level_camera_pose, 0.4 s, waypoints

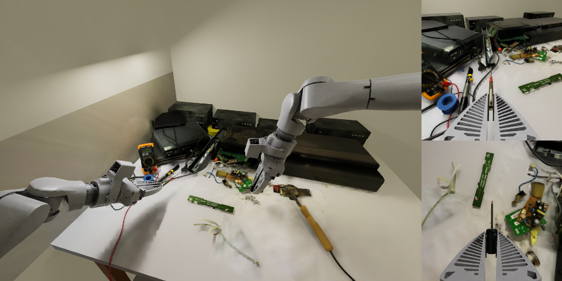R 171 502 445, -21 98 2, 9 0 100, 21. L -206 515 466, 50 59 64, 78 1 -62, 9. Base. Camera 586, 0 54 84, 100 0 0
R543626361479598502509500600021 L448629367550559564578501438009 B500500500

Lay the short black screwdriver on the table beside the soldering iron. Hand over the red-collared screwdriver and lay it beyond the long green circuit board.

R555627356480598507529499596000 L448629367550559563578501438000
